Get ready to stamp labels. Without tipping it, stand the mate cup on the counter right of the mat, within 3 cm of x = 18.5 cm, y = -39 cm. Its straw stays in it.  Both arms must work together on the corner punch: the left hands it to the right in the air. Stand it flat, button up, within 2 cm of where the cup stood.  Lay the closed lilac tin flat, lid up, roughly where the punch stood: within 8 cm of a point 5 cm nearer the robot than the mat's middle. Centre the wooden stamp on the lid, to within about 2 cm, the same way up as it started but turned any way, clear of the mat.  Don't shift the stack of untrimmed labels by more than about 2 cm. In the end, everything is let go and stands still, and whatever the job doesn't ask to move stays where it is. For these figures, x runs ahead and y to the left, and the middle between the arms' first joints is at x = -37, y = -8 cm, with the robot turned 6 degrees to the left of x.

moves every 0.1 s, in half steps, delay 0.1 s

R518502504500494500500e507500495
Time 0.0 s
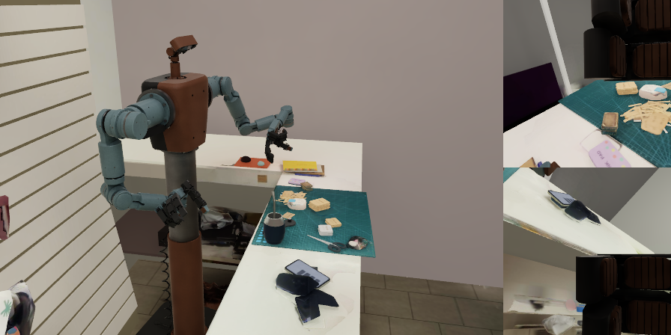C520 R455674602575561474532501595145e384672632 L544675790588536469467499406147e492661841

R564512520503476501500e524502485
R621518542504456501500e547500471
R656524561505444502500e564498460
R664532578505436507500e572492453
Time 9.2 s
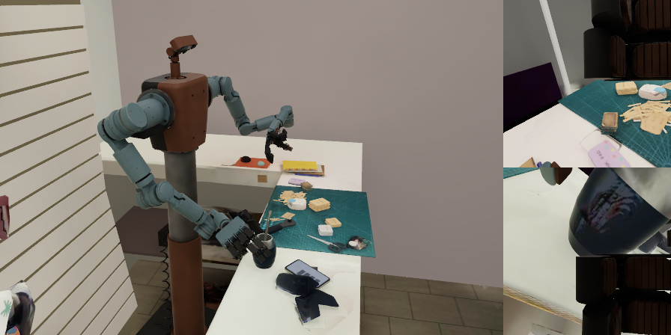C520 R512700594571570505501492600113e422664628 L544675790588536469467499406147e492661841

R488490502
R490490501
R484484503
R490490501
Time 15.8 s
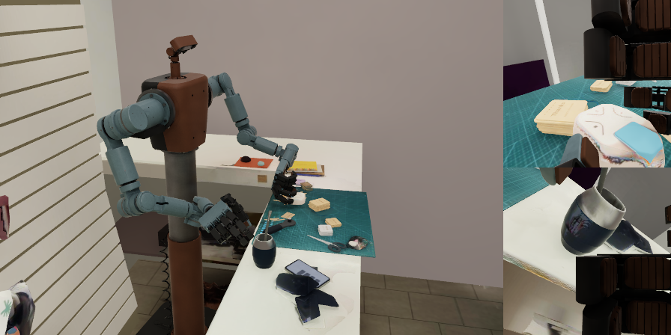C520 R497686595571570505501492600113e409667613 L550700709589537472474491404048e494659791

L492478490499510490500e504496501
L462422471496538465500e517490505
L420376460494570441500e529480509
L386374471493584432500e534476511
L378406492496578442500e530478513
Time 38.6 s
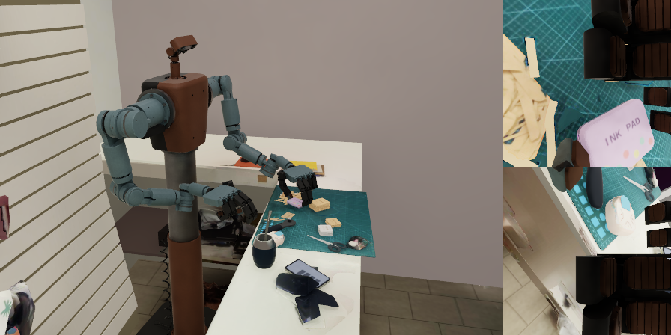C520 R494693642535593508463506593083e392671640 L552705706502600498573497431073e477666790

L500522500
L500514500
L499510498
L499510498
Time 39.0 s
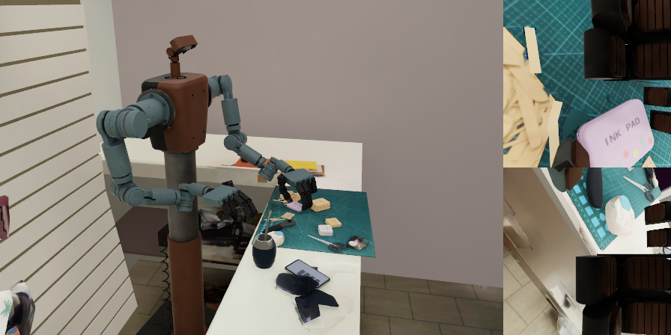C520 R494693642535593508463506593083e392671640 L552709706502600498573497431073e478665788

L500506500500500500533
L500502500502500499533
L500500500501500502512
hold
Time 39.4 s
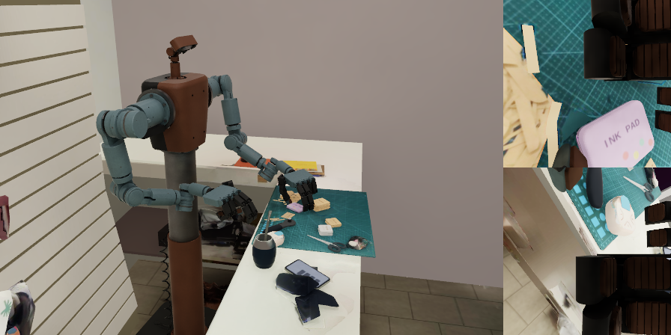C520 R494693642535593508463506593083e392671640 L553710705502600498573497432090e478665788

hold
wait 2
L500488500
L500476500
L500484500
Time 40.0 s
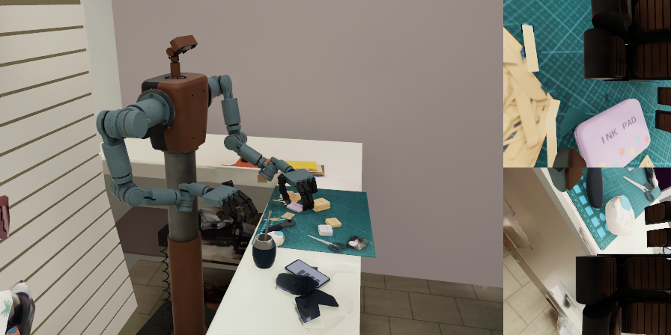C520 R494693642535593508463506593083e392671640 L552708705501600498573498431092e478665788

L500486500
L500476500
L500484500
L501486502
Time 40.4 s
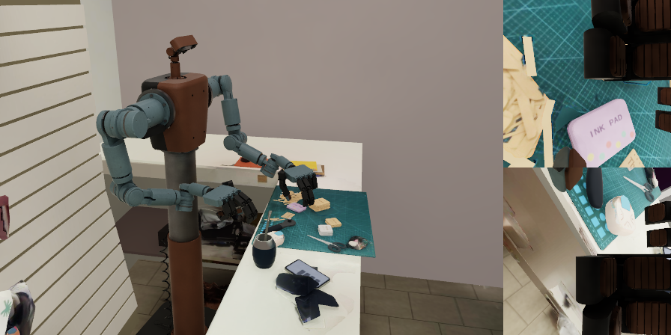C520 R494693642535593508463506593083e392671640 L552704705501600498573497431092e477666790

L500476500
L500486500
hold
hold
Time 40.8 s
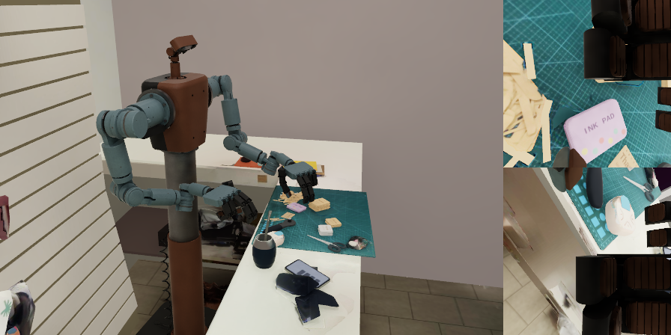C520 R494693642535593508463506593083e392671640 L552701705502600498573497431092e477666791

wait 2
L501498504501502497500e505500507
L505494513502508493500e519502525
L508494527502518489500e541500549
L513498548504524488500e560492572
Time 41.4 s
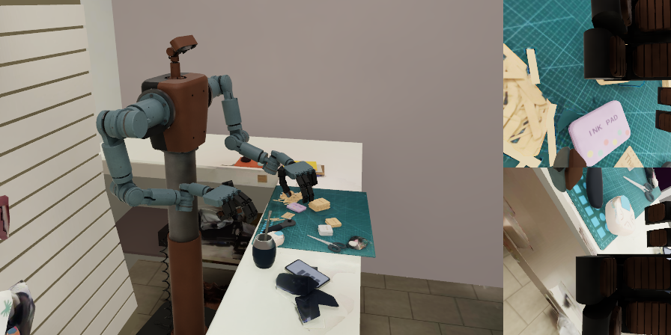C520 R494693642535593508463506593083e392671640 L553700707505600498569496428092e480666796

L522500573509524488500e569484588
L531502599513522489500e572472600
L539502622514520491500e570458607
L544500635514514493500e563448605
